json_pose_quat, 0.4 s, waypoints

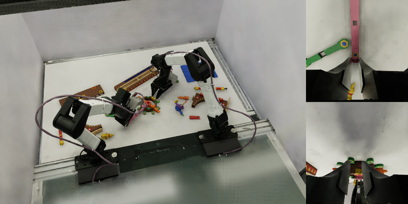R 327 -63 22, -8 18 -98, -82 -57 -4, 25. L 173 135 25, 29 -35 -89, -81 -59 -2, 14. Camera -595 162 1148, 61 -14 -78, -22 -98 0
{"right": {"position": [0.327, -0.063, 0.022], "rotation": [0.063, -0.882, 0.460, 0.076], "gripper": 0.025}, "left": {"position": [0.173, 0.135, 0.025], "rotation": [0.095, 0.866, -0.442, 0.215], "gripper": 0.014}}

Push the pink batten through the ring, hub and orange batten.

{"right": {"position": [0.318, -0.066, 0.021], "rotation": [0.048, -0.880, 0.464, 0.092]}, "left": {"gripper": 0.011}}
